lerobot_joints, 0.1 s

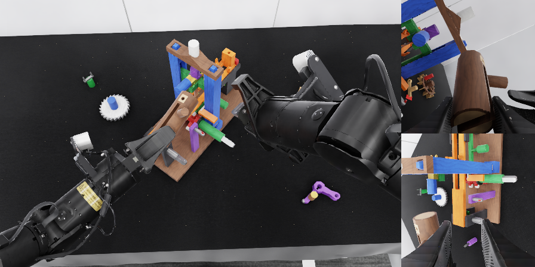R joints 49 74 -77 -16 59 98, 258 -74 267, 56 33 -76, -51 -59 -63, 26. L joints -40 69 -21 13 -47 -73, 253 60 223, 66 -75 3, -33 -25 91, 34. Camera 2 -3 704, 47 0 -88, -4 -100 -2
{"right_j1.pos": 49.2, "right_j2.pos": 74.4, "right_j3.pos": -77.2, "right_j4.pos": -15.8, "right_j5.pos": 59.4, "right_j6.pos": 98.3, "right_grip.pos": 26, "left_j1.pos": -40.0, "left_j2.pos": 68.9, "left_j3.pos": -21.0, "left_j4.pos": 13.0, "left_j5.pos": -46.8, "left_j6.pos": -73.5, "left_grip.pos": 34}

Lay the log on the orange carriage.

{"right_j1.pos": 46.5, "right_j2.pos": 78.6, "right_j3.pos": -81.6, "right_j4.pos": -4.3, "right_j5.pos": 60.5, "right_j6.pos": 99.0, "right_grip.pos": 27, "left_j1.pos": -34.8, "left_j2.pos": 67.0, "left_j3.pos": -16.7, "left_j4.pos": 22.5, "left_j5.pos": -47.5, "left_j6.pos": -81.6, "left_grip.pos": 0}
